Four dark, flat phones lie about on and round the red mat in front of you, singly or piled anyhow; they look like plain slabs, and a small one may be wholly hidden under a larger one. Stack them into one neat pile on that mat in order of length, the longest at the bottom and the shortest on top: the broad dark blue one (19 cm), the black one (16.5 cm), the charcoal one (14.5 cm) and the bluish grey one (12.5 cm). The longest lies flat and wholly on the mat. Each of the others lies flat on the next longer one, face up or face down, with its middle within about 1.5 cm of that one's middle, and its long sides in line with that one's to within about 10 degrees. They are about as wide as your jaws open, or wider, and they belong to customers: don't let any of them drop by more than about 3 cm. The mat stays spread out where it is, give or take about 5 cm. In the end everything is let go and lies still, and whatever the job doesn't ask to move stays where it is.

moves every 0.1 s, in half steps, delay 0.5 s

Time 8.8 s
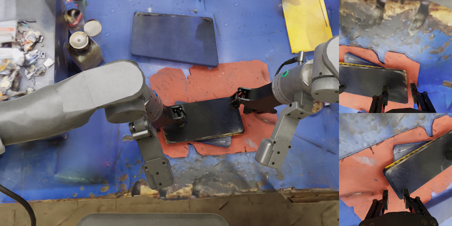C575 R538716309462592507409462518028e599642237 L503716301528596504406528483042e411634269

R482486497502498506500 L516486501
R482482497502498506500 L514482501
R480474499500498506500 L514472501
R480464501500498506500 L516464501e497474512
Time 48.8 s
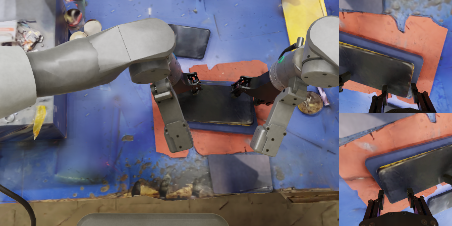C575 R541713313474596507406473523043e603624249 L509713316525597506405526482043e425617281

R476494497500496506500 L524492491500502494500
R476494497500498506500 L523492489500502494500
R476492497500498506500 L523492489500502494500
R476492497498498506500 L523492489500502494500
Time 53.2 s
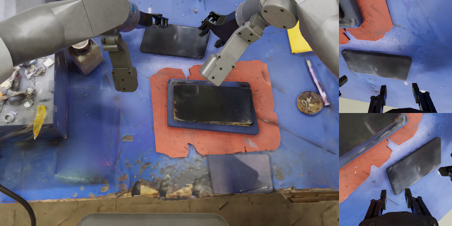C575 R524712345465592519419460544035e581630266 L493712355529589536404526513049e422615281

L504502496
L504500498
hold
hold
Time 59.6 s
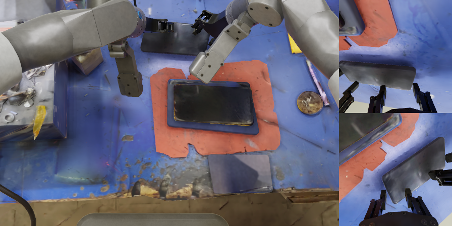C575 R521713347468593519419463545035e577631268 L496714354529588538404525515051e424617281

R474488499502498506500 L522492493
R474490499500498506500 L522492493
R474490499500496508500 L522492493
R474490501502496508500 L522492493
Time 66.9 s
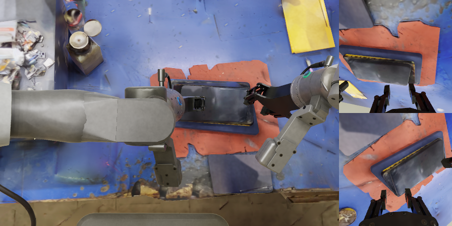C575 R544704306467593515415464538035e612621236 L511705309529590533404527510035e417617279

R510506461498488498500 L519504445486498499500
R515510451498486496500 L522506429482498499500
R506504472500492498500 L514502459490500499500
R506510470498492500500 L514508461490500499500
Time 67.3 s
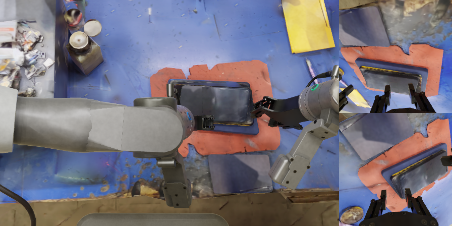C575 R547703299469594512411466532035e615618232 L515703298529593524404529507034e419618279

R508516465498488498500 L517516451486498499500
R512520461498488498500 L519518445486498499500
R504514470500492500500 L512514461490498501500
R505518478498494500500 L509518475494500500500
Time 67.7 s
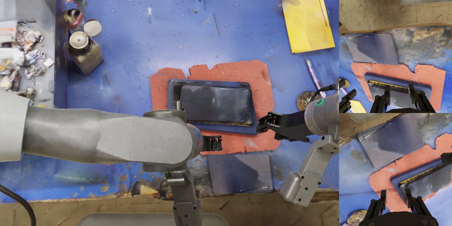C575 R549704292470595510409468525035e617616229 L518705287529594515404529503034e421621279

R501520484 L507522486496500500500
R501520488500498500500 L503522488
R499516490 L503516490498498500500
R497512490500498500500 L504514494
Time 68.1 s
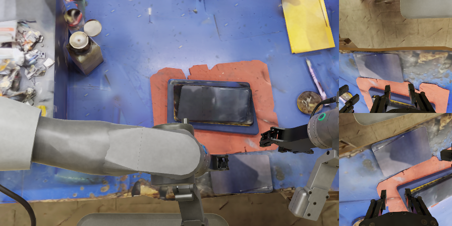C575 R551707286470595507407469519035e617614226 L521708277530595507405530500034e424624278

R500510492 L504512496498500498500e506496502
R498510494498498500500 L502510496e504496502
R500510494e498512498 L500508500
R500510494500496500500 L504510498498498500500
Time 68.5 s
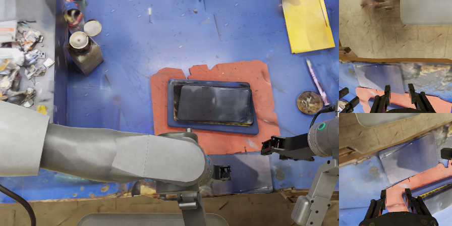C575 R552710284470595506406470517035e618614225 L522712273529596504404529499034e425627278

R500508496 L504508498
R496504498
hold
hold
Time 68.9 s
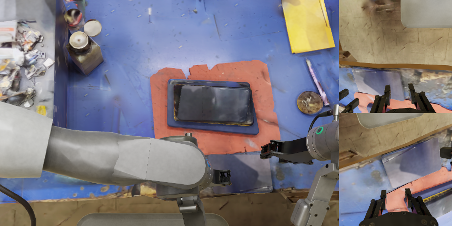C575 R553713283471595505406470517035e618615225 L523714272530595502405530498034e426627278

hold
hold
hold
hold
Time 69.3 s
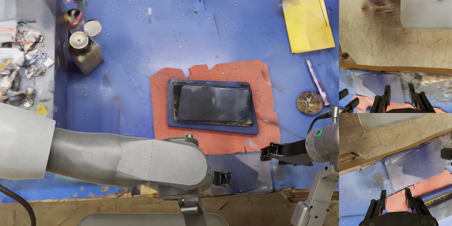C575 R553714282471596505406471515035e617616225 L523715271530595501405530497034e427628277

R498498498500502500500 L502500504
R498502496 L504502506500502502500
R498506494500504500500 L504506504
R498508496 L504506504
R496508494 L502508502
R496508498 L502508500
R496508498 L500506498
R498508500 L500506498
R498510498 L502508498
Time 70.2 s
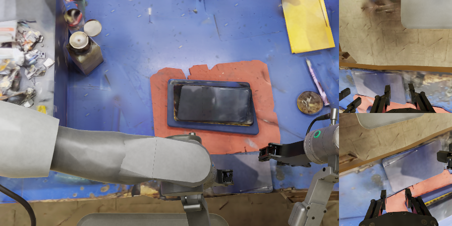C575 R552715282471595506406470517035e617617224 L524716272529596501404529498034e428628277

R498510500 L502510498
R498510498 L500508498
R500508500 L500508498
R500506498 L500506498
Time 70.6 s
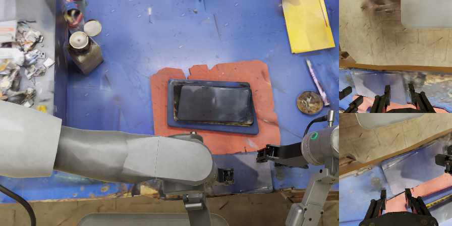C575 R551716281471595506406470517035e617617225 L524717273529596501404529498034e429629277

R502504498 L500506498
R502502498 L498506498
R502500498 L498504498
R500500500 L500500500
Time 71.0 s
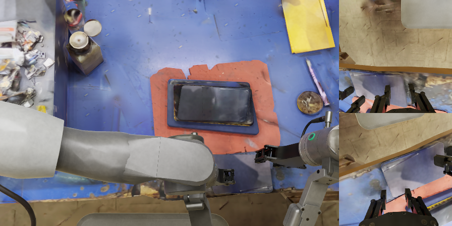C575 R551717282471595506406470517034e617618225 L525718273529596501404529498034e429629277

hold
hold
hold
hold
hold
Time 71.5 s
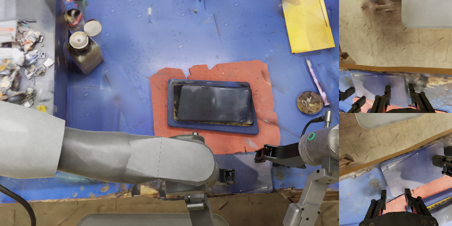C575 R551717282471595506406470517034e617618225 L525718273529596501404529498033e430629277

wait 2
R494500496 L506498500
R486498495 L514498499
R486500495 L514498499
R492502496 L506500500
R484500493 L512494501
R475496489 L518490503
R477494487 L516488501e502506498
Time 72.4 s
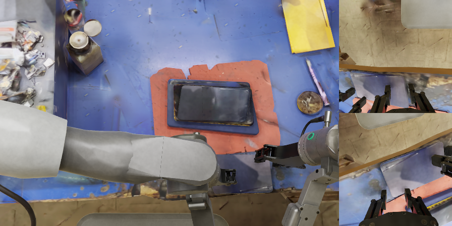C575 R550717282471596506406471518034e616619225 L526718273529596501404529498033e431629277

R477492489498496506500 L514484501e498506496
R479482491498496506500 L514476501502500494500
R480472493500498506500 L514470501502500494500
R478462495500498506500 L514460503502500494500
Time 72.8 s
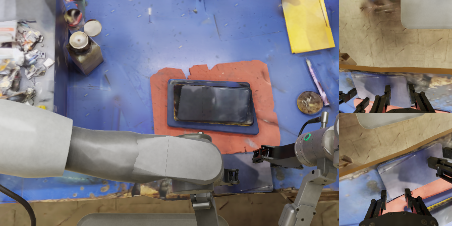C575 R550717282473596507406472518034e616619226 L527718273527596501404527498034e432629277

R478456495500498506500 L514454503
R478468497500498506500 L514466503
R478484495500498506500 L514482503
R478492493498498506500 L514490501
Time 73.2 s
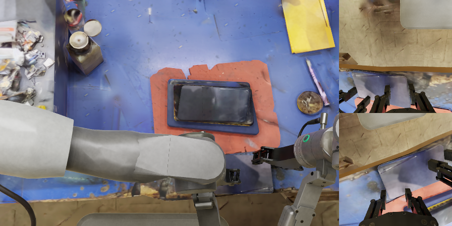C575 R550716281474596506405473518035e616619226 L527716272527596501404527498034e432630277

R478492495498498506500 L514490501
R478492495500496506500 L514490501
R478494495500496508500 L514490501
R478494495500498508500 L514490501
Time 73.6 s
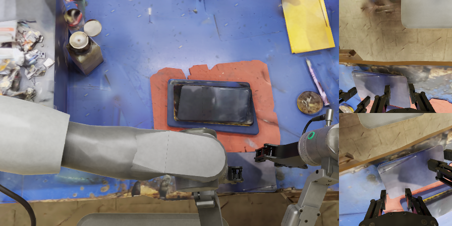C575 R550711281474596507405473518035e617616225 L527711273527596501404527498035e431628278

R478494493498498506500 L514490501
R480494493498498506500 L514490501
R478494493498498506500 L514490501
R478494495500498506500 L514490501
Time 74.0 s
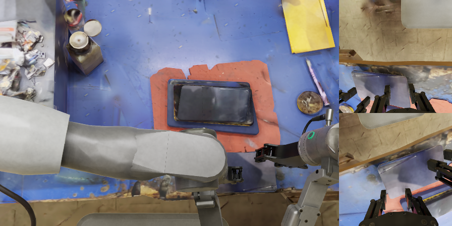C575 R550711281474596507405473518035e617616225 L527711273527596501404527498035e431628278

R478494495500498506500 L514490501
R471482514498498506500 L507480522
R464472534498498506500 L498468542
R455470557502500508500 L492466567
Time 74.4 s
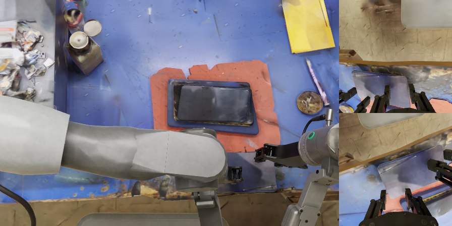C575 R550711281474596507405473518036e617616225 L527711273527596501404527498035e431628278

R452474565502500508500 L488470573502502496500
R459478548500498506500 L495476556
R457484549500498506500 L495482558504500494500
R453490557500500506500 L491488563502502494500
